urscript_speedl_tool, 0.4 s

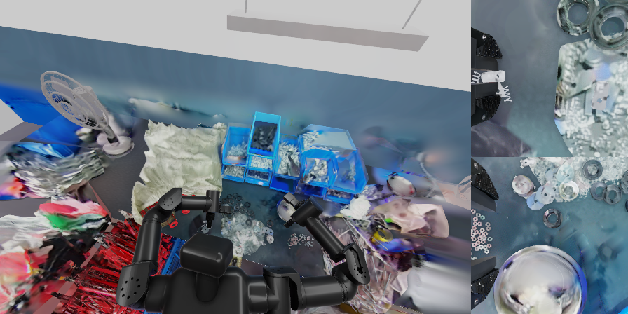R 370 1075 424, -11 99 13, 77 0 63, 58. L -141 1218 460, -13 99 -11, 6 -10 -99, 15. Camera 1234, 2 75 66, 100 -3 0

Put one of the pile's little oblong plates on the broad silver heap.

speedl(in_tool([0.000, 0.000, 0.000, 0.00, 0.00, 0.00]), a=5) # right
rq_move(78) # right
speedl(in_tool([-0.012, 0.014, -0.089, -0.01, 0.00, 0.00]), a=5) # left
rq_move(230) # left
